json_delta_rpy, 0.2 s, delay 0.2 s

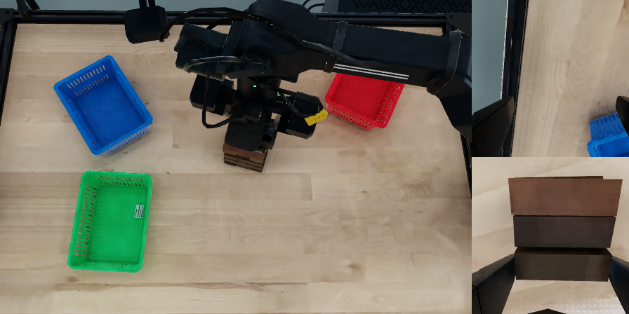R 135 -30 82, 0 0 -100, 29 96 0, 69. L 313 145 112, 1 -2 -100, -98 -18 -1, 79. Camera -118 16 708, 29 -3 -96, -1 -100 3

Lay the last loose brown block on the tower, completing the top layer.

{"right": {"position": {"x": -0.8, "y": 0.7, "z": -2.0}, "grip": 0.75}, "left": {"grip": 1.00}}
